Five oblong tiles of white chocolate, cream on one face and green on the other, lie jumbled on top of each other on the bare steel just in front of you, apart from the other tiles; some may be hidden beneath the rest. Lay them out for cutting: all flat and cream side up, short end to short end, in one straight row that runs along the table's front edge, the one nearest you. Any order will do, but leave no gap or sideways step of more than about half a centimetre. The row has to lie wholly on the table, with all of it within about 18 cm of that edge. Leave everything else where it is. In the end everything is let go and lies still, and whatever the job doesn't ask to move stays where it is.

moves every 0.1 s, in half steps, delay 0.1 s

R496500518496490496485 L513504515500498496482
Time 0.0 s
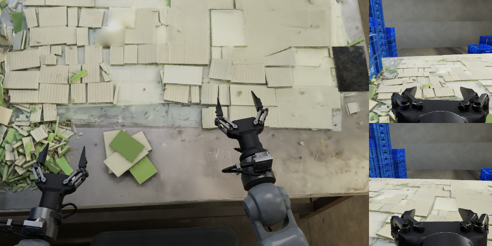C572 R535780365482524596598500518090e581772208 L431778331510522597600499490089e415765171

R495500536493480491485 L525508530501494492483
R502492544491474485489 L540512544501494490488e506536549
R500490540491472483500 L547516553499494488500e499538560
R503488528495482488500 L539514540499496490500
R501490516495484489500e558462545 L538512542497496490500
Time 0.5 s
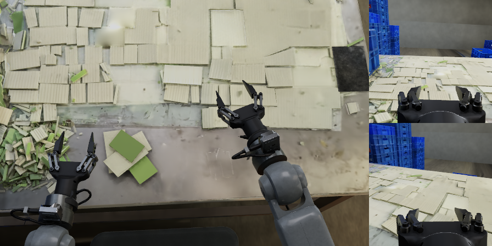C572 R533781372466533588592494538076e591768220 L439780340506521598599491495073e418771181

R488496505493478489500e562454544 L542514548495496488500e504532565
R493496505493476485500 L549510557495496486500e497532576
R492496499493478487500 L551514557489498487500
R489494493493478487500 L551512559487498485500
R489494489493478489500e554440541 L545506556487496485500e515524582
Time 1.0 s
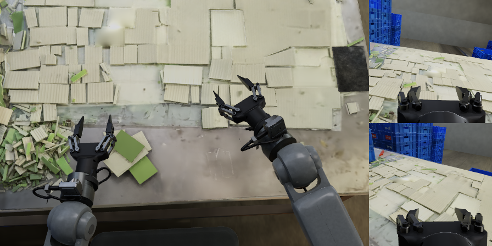C572 R528781371453543577582490556076e603758230 L450784354506528596598479500073e423779198

R486494481491474487500e562426544 L543510554479498484500e510522593
R485498470490468481500 L549508555471502485500
R493494483493482487500 L531498537483500490500
R494492481493482487500 L518496526483498490500e471502574
R479496462489472485500e537434537 L516512520469500489500e397486611
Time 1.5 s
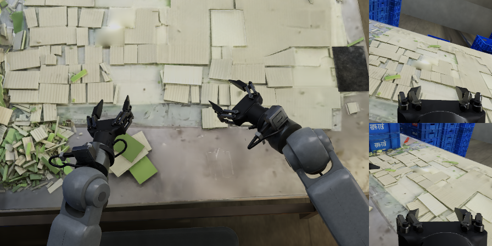C572 R523780364443554562567489573076e613745238 L459787363509546588594467508073e426782220

R480492456490466483500e538422544 L518496520467502493500
R486492453490466481500 L511496509466502495500
R486492455490468483500 L508494497466500495500e442464603
R482490456491468483500 L501496490464498497500e461466593
R484490460491468483500e504462549 L500494482464494497500
